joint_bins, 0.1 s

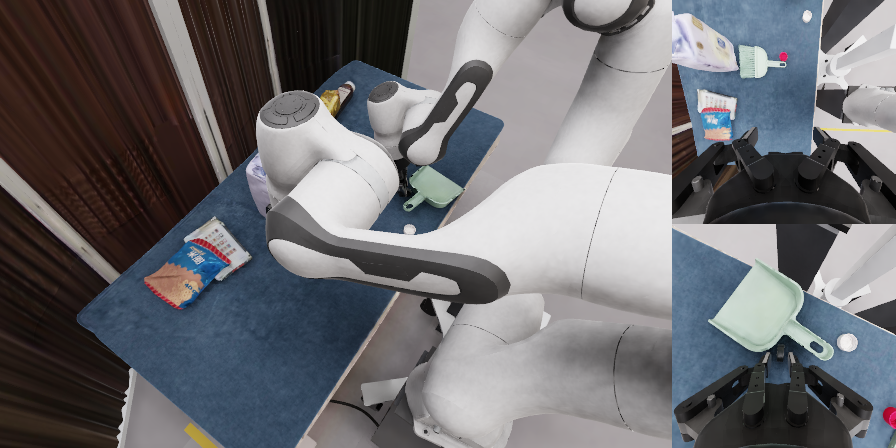R joints -5 9 18 -153 -11 146 132, 340 -174 34, -23 -12 -97, -44 90 0, 28. L joints 0 -41 1 -154 0 114 44, 329 255 299, 1 -1 -100, -100 -3 -1, 85. Camera 75 522 936, 32 -45 -83, -81 -58 0

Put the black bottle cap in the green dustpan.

128 129 128 128 127 129 129 83 128 128 128 128 128 128 128 255
